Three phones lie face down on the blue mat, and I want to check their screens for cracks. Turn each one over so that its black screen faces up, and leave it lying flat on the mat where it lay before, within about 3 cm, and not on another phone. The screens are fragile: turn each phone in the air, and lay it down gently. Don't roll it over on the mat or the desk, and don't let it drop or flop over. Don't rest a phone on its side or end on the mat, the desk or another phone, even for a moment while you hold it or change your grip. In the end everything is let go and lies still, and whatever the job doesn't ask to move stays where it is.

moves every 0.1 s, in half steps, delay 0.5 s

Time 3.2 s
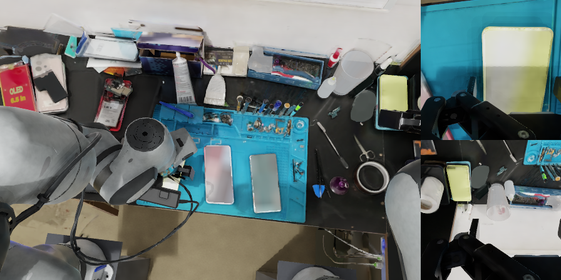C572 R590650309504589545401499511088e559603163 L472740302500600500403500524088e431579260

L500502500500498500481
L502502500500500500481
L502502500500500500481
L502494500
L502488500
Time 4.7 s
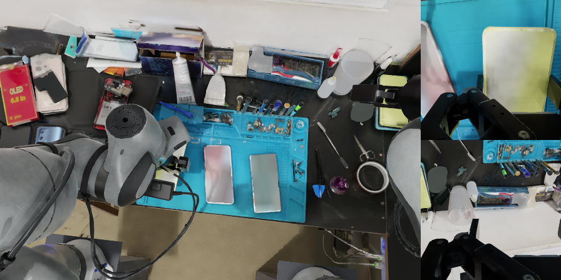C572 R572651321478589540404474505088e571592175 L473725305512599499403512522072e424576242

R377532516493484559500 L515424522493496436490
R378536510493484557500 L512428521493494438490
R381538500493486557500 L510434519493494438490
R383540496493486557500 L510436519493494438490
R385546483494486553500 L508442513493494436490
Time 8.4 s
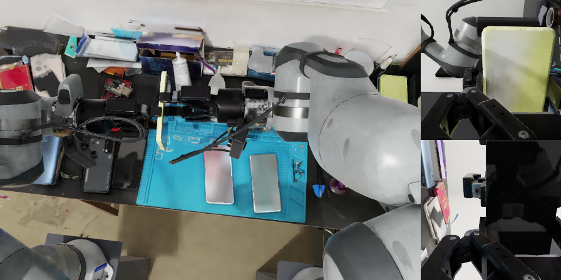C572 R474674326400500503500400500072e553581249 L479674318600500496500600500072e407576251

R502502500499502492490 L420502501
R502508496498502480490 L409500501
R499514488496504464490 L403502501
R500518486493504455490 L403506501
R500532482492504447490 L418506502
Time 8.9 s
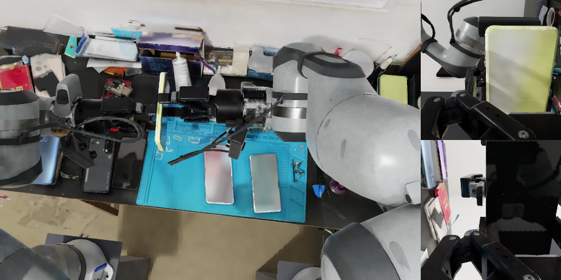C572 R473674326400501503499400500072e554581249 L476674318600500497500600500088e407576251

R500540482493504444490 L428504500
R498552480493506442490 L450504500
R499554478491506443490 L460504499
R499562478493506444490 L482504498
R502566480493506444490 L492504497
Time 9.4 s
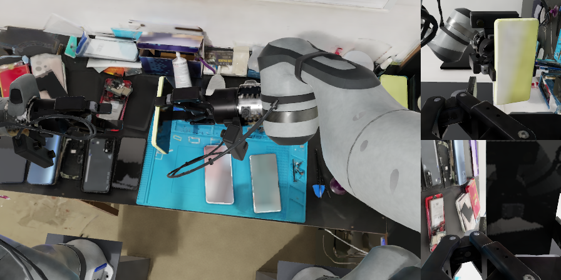C572 R474679325404528506472404505072e563577241 L453674319600500498500600500088e405577253

R501574478494504448490 L500504498
R502572480494504450490 L500504498
R502572484495506454490 L500504498
R502576484495506456490 L500504498
R500590482495504454490 L500504498
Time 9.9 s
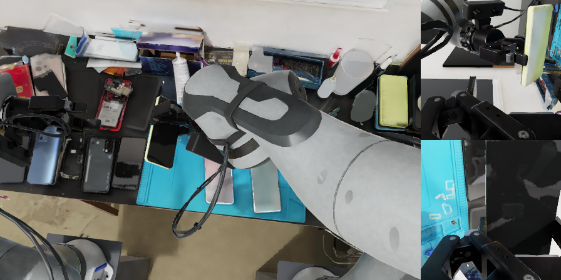C572 R474694319431572507429431513072e562577236 L443674319600500497500600500088e405578258

R500602482494504450490
R499596488495504454490
R498582496498504462490
R500556504499502478490
R500542504499502488490
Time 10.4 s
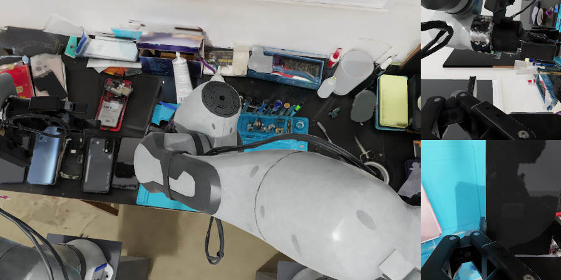C572 R474715313467594503408467520072e547580240 L443674319600500497500600500088e405578258

R500524502
R500514502
R498504502
hold
hold
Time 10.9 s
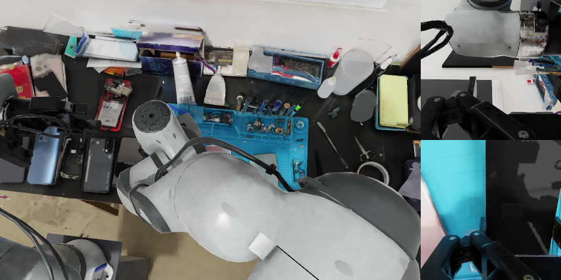C572 R474737310499600500403499523072e527590245 L443674319600500497500600500088e405578258

hold
hold
hold
R498504500
R500506500
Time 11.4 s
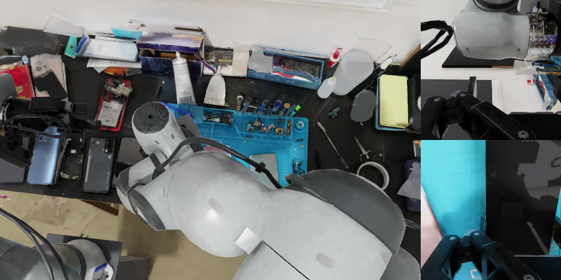C572 R475740310500600500403500524072e524592246 L443674319600500497500600500088e405578258

R500508500
R500508500
R498506500
R500508500
R500506502
R500506500
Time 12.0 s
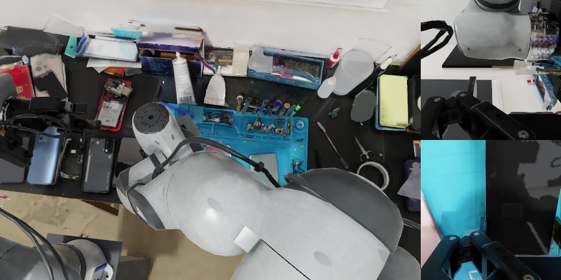C572 R474741310500600500403500524072e524592247 L443674319600500497500600500088e405578258

R500500500
hold
hold
hold
R500500500500500500515
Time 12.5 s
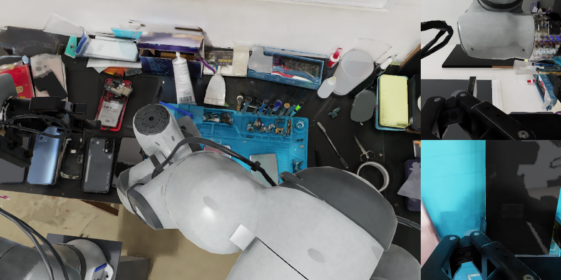C572 R474742310500600499403500524072e523593247 L443674319600500497500600500088e405578258

R500500500500500500515
R502484500500500500515
R504468498500500500508
R523434491500494500500
R542414483500490498500
R575412469500486498500
R594422461500482498500
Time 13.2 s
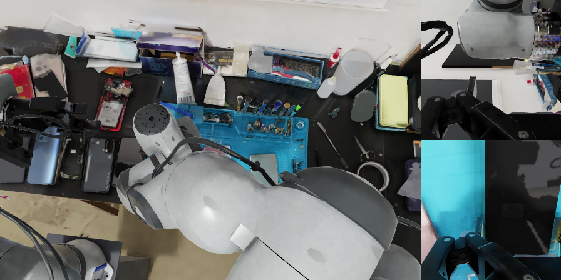C572 R474742310500600500403500524083e525592246 L443674319600500497500600500088e405578258

R611446455500478500500
R615458454500478500500
R595478465500482500500
R571490474502488498500
R533500486500494498500
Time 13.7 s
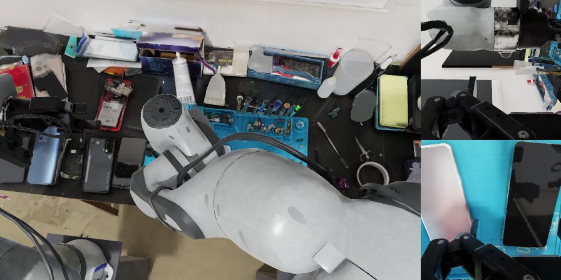C572 R484724307500600500401500515087e542582241 L443674319600500497500600500088e405578258

R509502495
hold
hold
R502502496
hold
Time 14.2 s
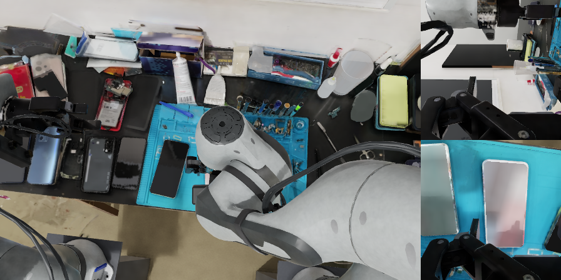C572 R506716298500600500400500499087e570576234 L443674319600500497500600500088e405578258

hold
hold
hold
R500528500
R500556502500498500500
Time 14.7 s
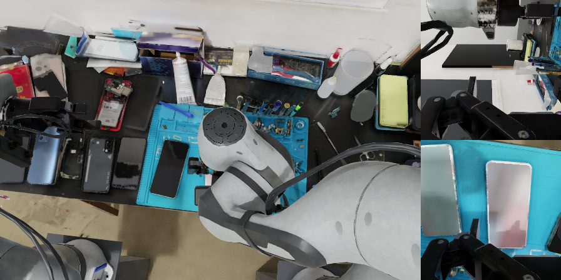C572 R507716298500600500400500499087e569576234 L443674319600500497500600500088e405578258

R499586506
R499592506
R496576504502498502500
R496560504
R494538501
R500528502
R498516502
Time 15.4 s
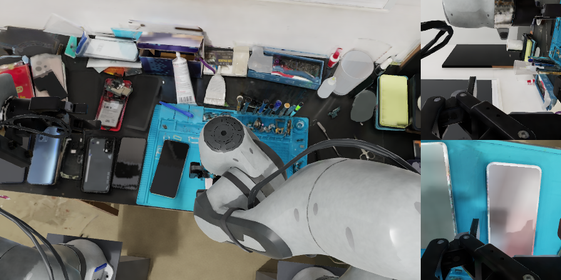C572 R508729297500600499400500498087e558578238 L443674319600500497500600500088e405578258

R498510502
R498506502500500500465
R500504502500500500465
R500502502500500500468
R500500502500500500478
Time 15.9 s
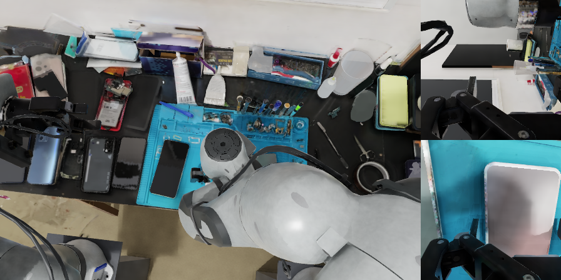C572 R507741298500600500400500497087e541582243 L443674319600500497500600500088e405578258

R500500500500500500478
R500500500500500500478
R500490500
R500480500
R496454502499500512490
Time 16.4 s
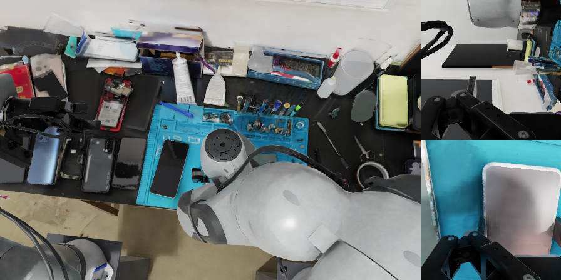C572 R507742298500600500400500497074e540583244 L443674319600500497500600500088e405578258

R494436503501502524490
R495432509502502536490
R491438511503502540490
R484444518503502542490
R480440522501502544490
R481434526502504552490 L516504502500502500500
R479428531503504556490 L534506502
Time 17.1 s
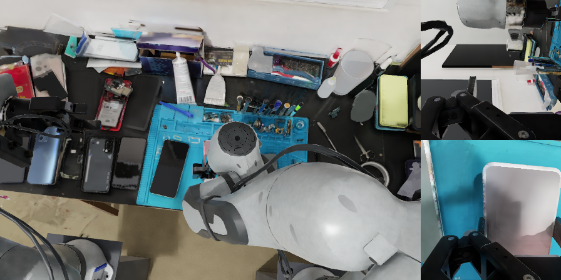C572 R506733299488599501401489498074e551579240 L443674319600500497500600500088e405578258

R481428528505504560490 L565512504500504500500
R481428528505504560490 L583514506502504500500
R489428525505506560490 L589514508502506500500
R490430521503504560490 L588514508
R494430515505504560490 L584516508500504500500
